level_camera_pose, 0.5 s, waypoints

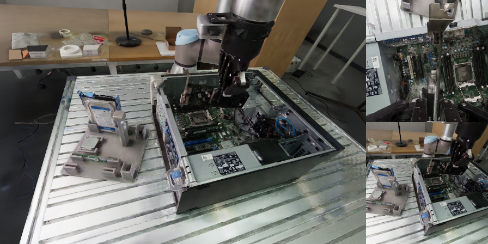R 124 234 326, 1 100 6, -10 -6 99, 16. Camera 493, 8 72 69, 99 -11 0
R531558331501600506490494599016

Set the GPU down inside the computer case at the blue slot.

R537559334501600508472493596000
